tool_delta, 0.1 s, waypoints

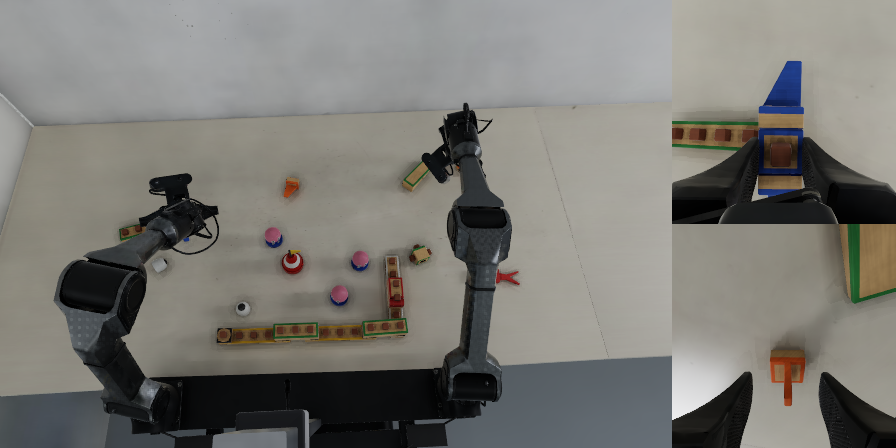R 327 961 587, 30 94 17, -49 0 87, 50. L -367 945 433, -38 83 41, 91 27 31, 31. Camera 1013, 1 92 40, 100 -1 0

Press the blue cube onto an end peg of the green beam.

R495501503499499500501 L500500500500500500469
